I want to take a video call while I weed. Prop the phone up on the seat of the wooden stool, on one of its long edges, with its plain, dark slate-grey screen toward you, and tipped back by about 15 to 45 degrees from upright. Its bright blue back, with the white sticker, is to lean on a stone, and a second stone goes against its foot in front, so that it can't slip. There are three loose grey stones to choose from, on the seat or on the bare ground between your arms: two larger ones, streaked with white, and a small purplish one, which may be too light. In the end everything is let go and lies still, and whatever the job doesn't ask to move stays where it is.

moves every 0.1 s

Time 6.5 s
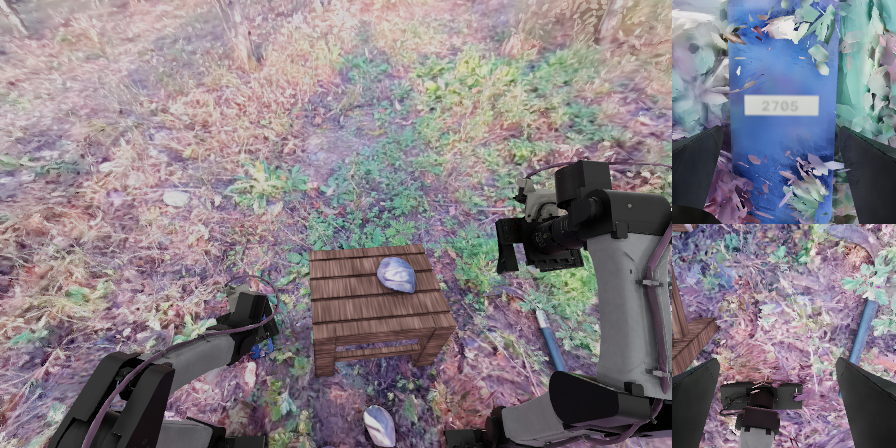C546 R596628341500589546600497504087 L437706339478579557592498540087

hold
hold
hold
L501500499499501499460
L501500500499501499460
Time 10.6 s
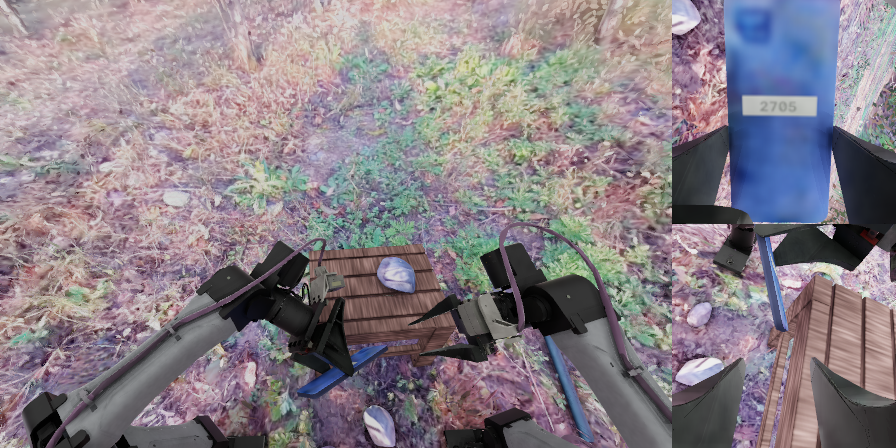C546 R534628302405523480472463589049 L502638292578555471551417478076

R481494488508484511500 L507478495503505491490
R488494491505490508500 L506479495503505491490
R493495494503494506500 L506479495503505492490
R497495495501496505500 L505484496502504493490
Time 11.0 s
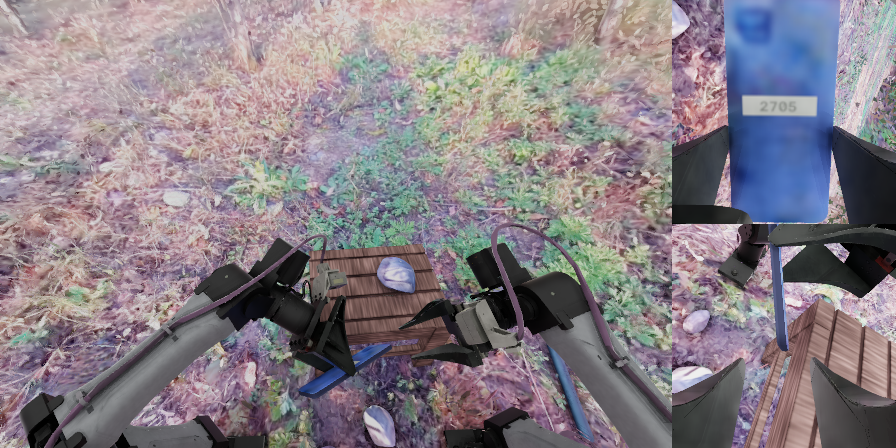C546 R531628300406519472466457584049 L503634291580552470546415475076

R497496495500497504500 L503490497501502496490
R497495496501497504500 L501496498
R497495496500498504500 L500498499
R498496496499498503500
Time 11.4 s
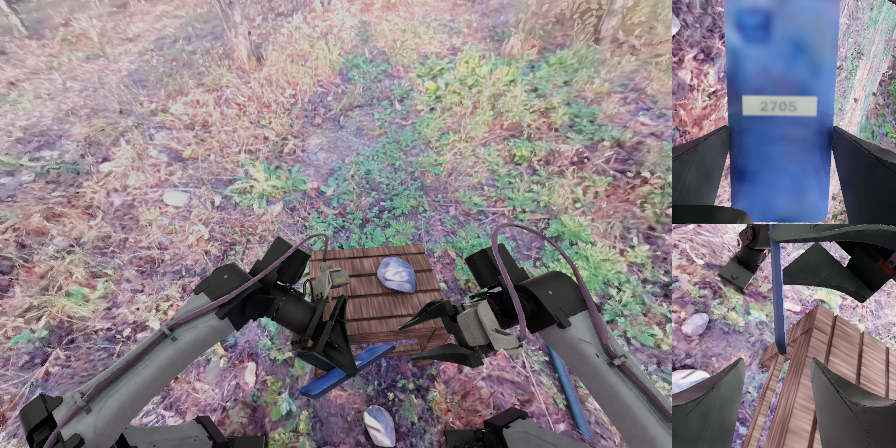C546 R530627300406517471466455583048 L504633291581550469543414474076

R499498496
R500499497
hold
hold
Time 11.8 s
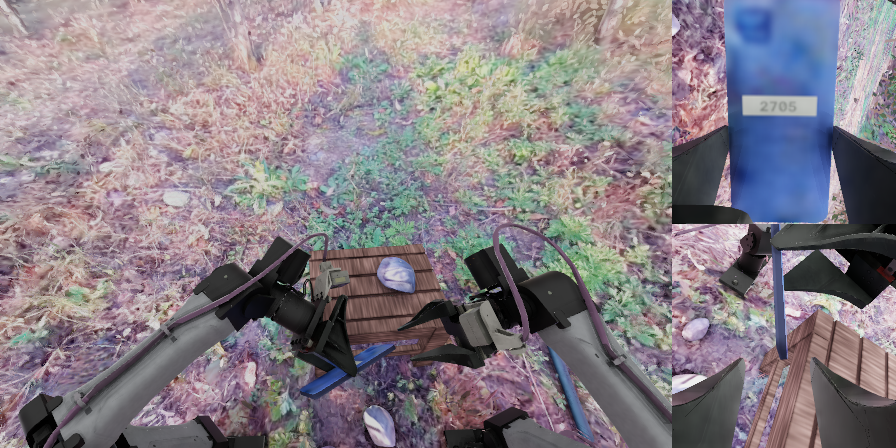C546 R530626299406516470466455583048 L504633291581550469543414473076

hold
hold
R497502500497499497500
R494503500494497495500
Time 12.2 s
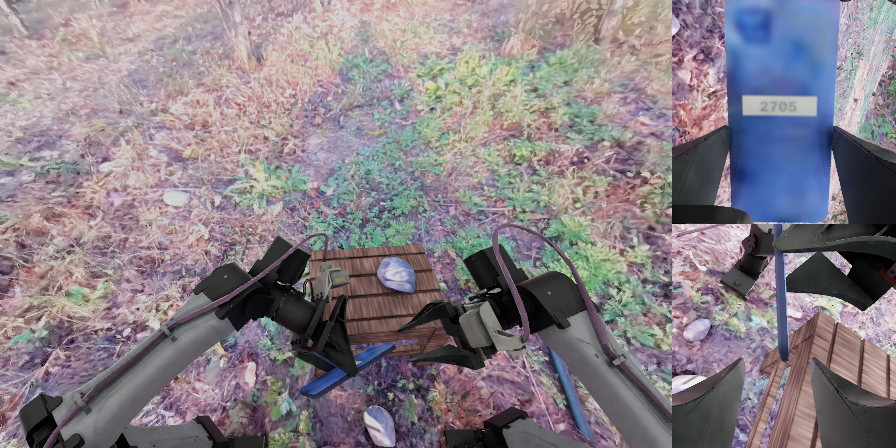C546 R530627298407516468464456583048 L504633291581550469543414474076

R490504499490496493500
R487504502490496491500
R486502500492497492500
R484502500493498492500
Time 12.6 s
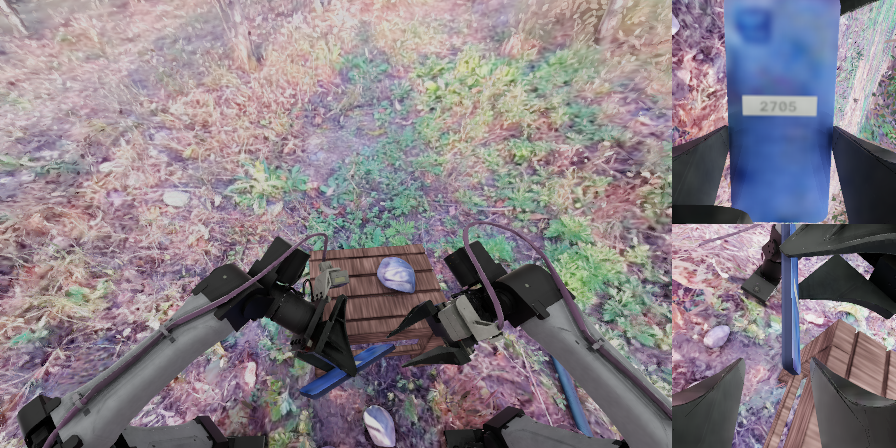C546 R525628297410518460456465583048 L504633290581550469543414474076

R484503497493500493500
R484505495493502494500
R489508493491504493500
R492508492490505492500
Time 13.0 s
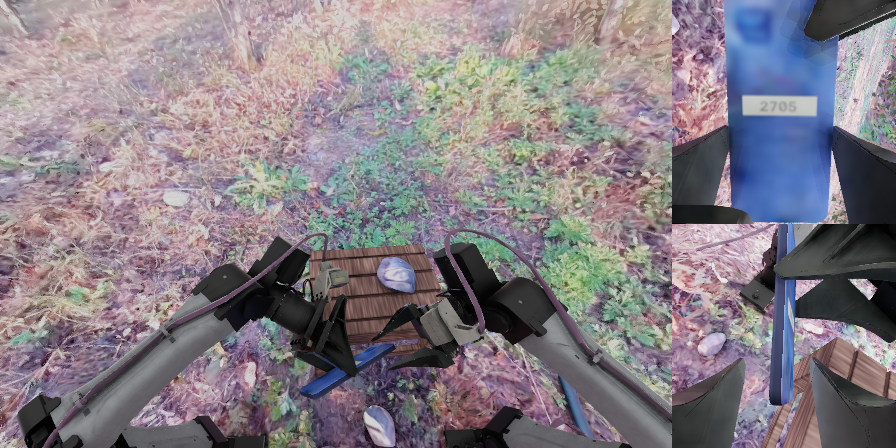C546 R519628296411518457454464581048 L504633290581550469543414474076

R496507496491505493500
R499506500493505494500
R501504502495504495460
R501502503498503497460
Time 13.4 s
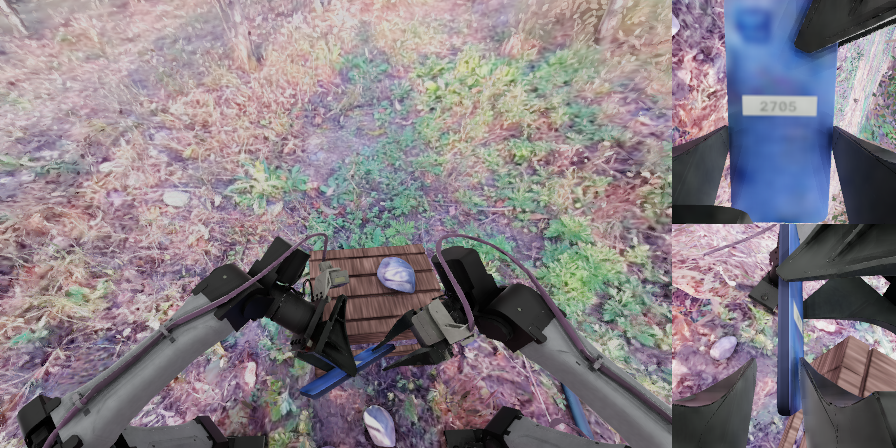C546 R518630295411520458454471584023 L504633290581550469543414473076

R501501503499503498469
R501502502499503498486 L499500502
R501502502498502498486 L499500502
R501502501498502498486 L499501502
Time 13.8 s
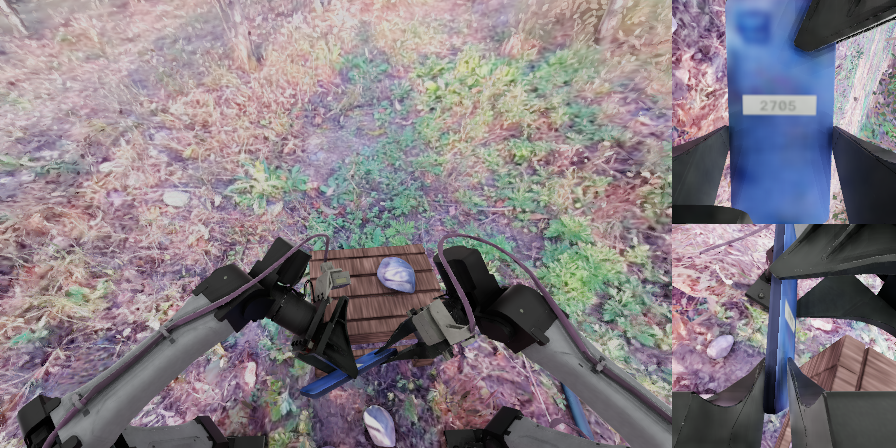C546 R518629295411520459455470584014 L504632290581550469543414473076

R500503501498502498490 L499501502
R500503501498501498490 L499501502
R501503501498501498490 L499501501
R501503501
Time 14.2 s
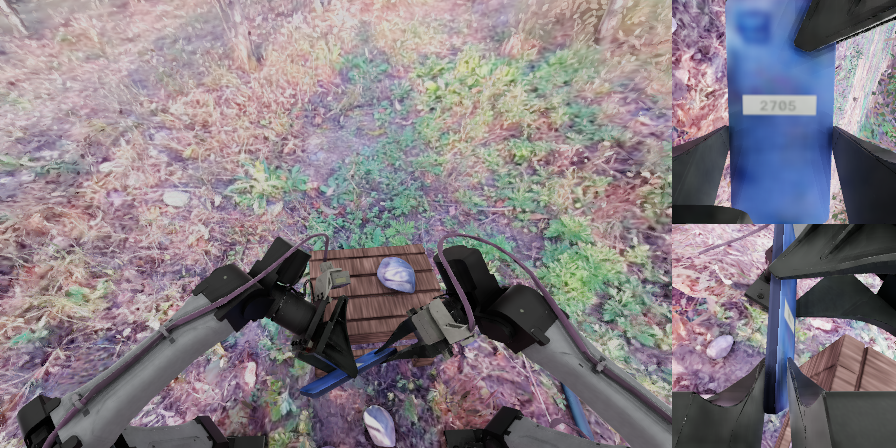C546 R518629295411520459455470584014 L504632290581550469543414473076

R500502501
R500502501
R500502501
R500502501
R500502501
R500502501
R500502501
R500502501
hold
R500501500502501501490
R500501500504502502490
R500501500507503504490
R501500499510504506490
R502500499510504506490
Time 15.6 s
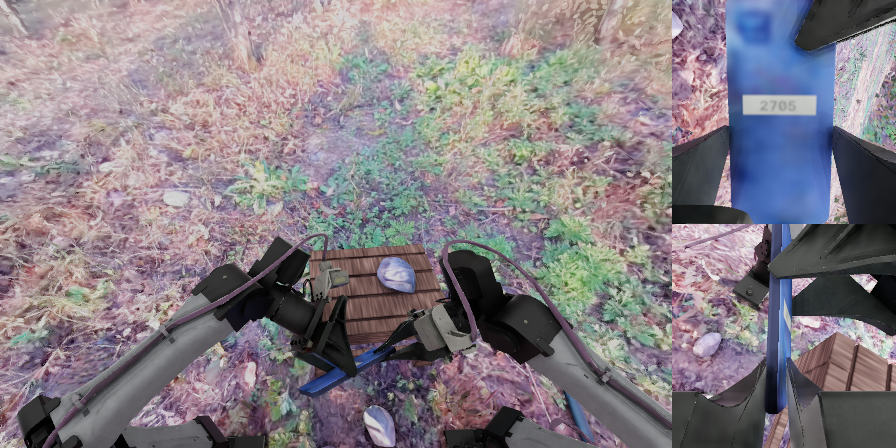C546 R517630296409519464459463583012 L504633291581551470544414473076

R502499498509503505490 L501499499
R502499498506501504490 L501498498
R502499498504500503490 L501498498
R501499498503500502490 L501498498
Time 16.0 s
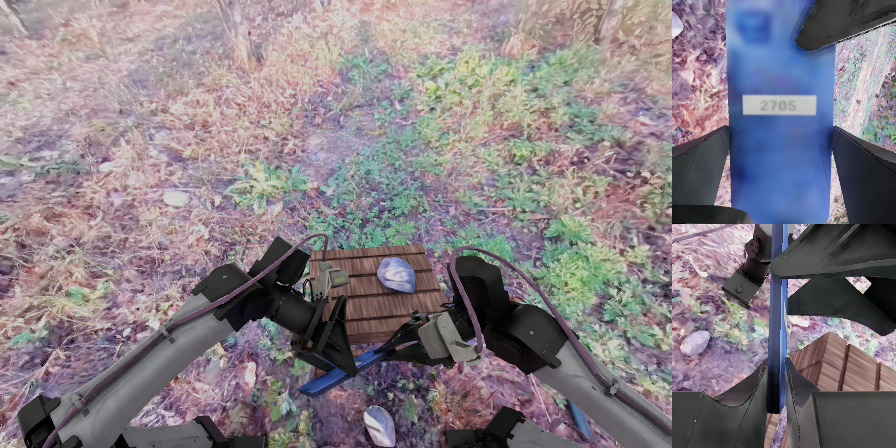C546 R518630296408519467462458582010 L504633291581551470544414473076

R501498498503499502490 L501499498
R501498498503500502490 L501499498
R501498498503499502490 L501499499
R501499498 L501499499
R501499498 L501499498
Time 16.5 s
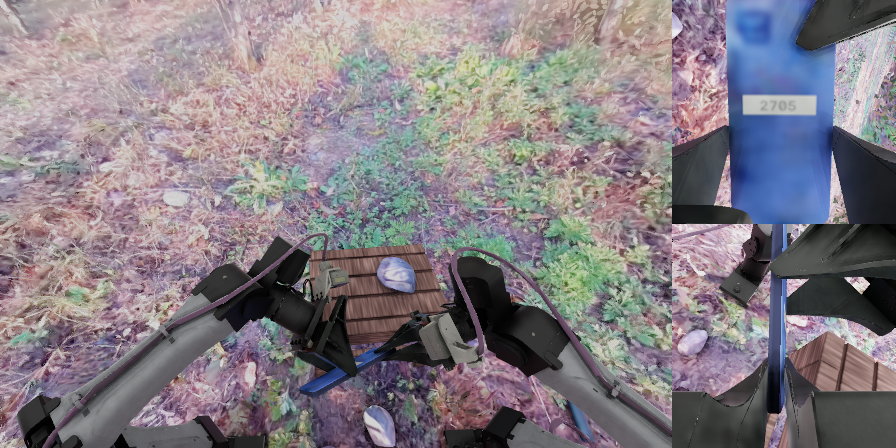C546 R518630296407519468463457582010 L504633291581551470544414473076

R501499498
R500499498
R500499498
R500499498
hold
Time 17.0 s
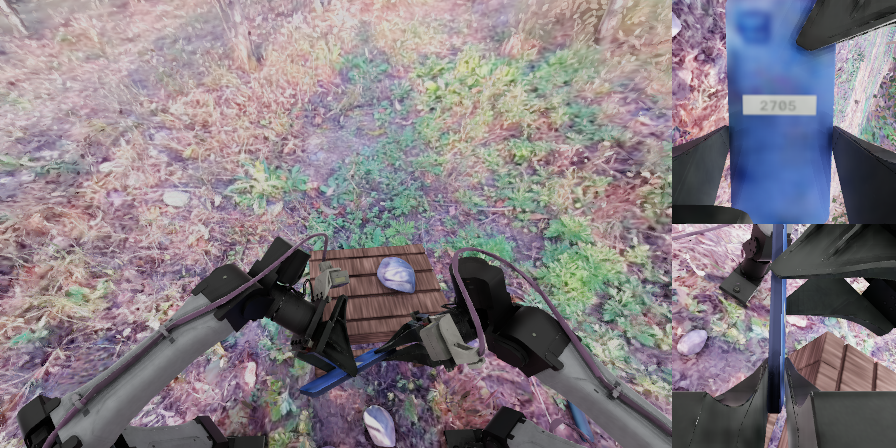C546 R518630296407519468463456582010 L504633291581551470544414474076

L500500499500501499514
L500500499500501499513
L500500499500501499511
R499494501502499503491
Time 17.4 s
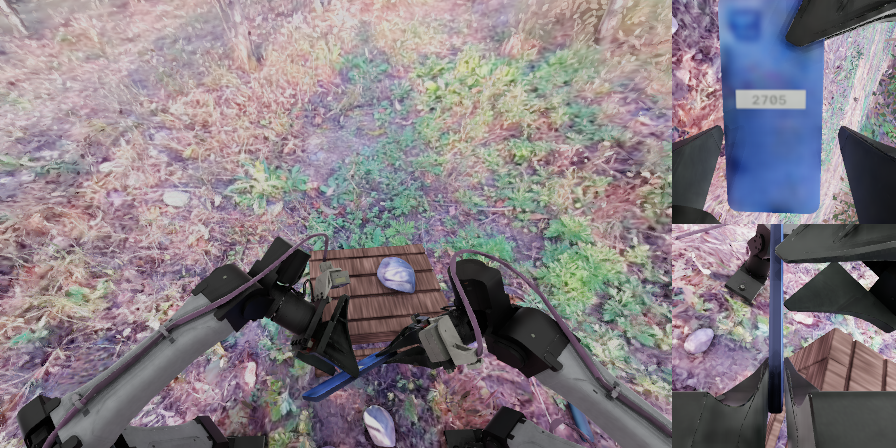C546 R518632295408520467462459583009 L504632290581550469543414473088

R499493501503499503491
R499494500503499503491
R498494500503499502491
R499494500503499502491 L493498504
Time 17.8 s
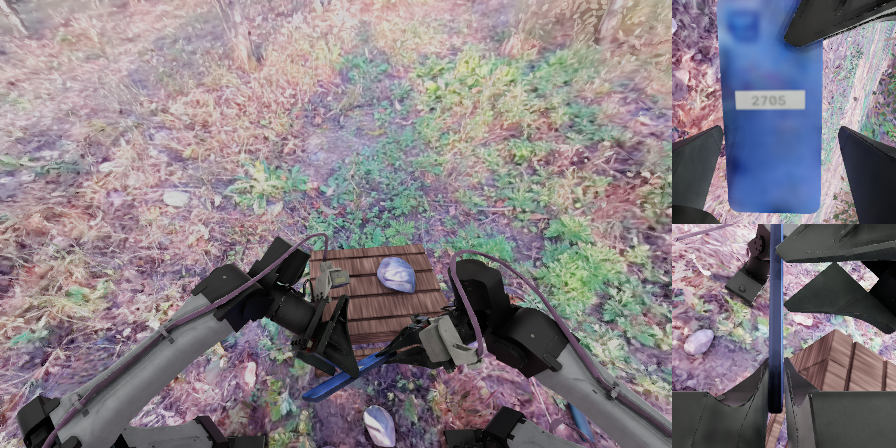C546 R518631295408519467462458583009 L504632290581549469542413473088

R499494501503500502491 L487494506
R499495501 L480487508503497503500
R500496500 L477484511507495504500
R501497499 L478483508512491507500
